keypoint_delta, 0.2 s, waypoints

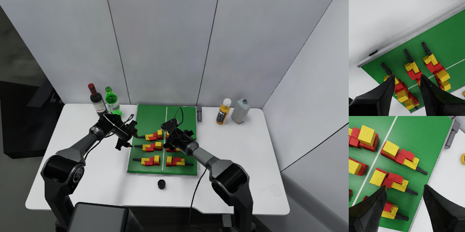R 47 891 476, 9 90 43, 89 -27 37, 57. L -173 889 469, 25 96 12, 47 -23 85, 42. Camera 1027, 2 82 57, 100 -3 0

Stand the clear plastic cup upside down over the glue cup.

R558499467524526457546470525 L495480450504496508455503544
